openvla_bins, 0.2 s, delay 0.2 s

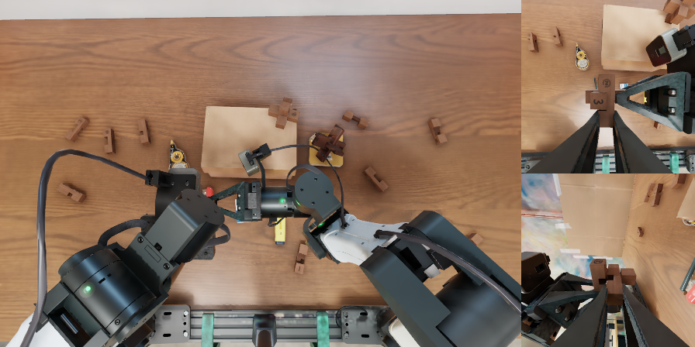R -87 53 547, -100 2 3, 3 16 99, 17. L -113 73 517, 7 -22 97, 100 -1 -7, 17. Camera 705, -1 -25 -97

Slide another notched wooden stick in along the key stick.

128 128 128 128 128 128 0 129 128 129 127 127 128 0
